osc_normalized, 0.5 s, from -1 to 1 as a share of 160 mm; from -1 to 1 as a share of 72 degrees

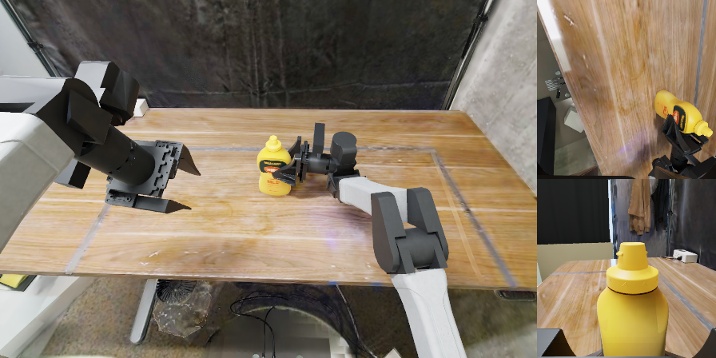R 581 15 82, 14 99 1, 99 -14 0, 43. L 343 161 267, 40 -15 -90, 89 -16 42, 62. Camera 30 11 622, 69 3 -72, 2 -100 -1

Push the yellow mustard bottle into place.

[0.000, -0.008, 0.001, 0.001, -0.004, 0.001, -0.99, 0.000, 0.000, 0.000, 0.000, 0.000, 0.000, -0.66]
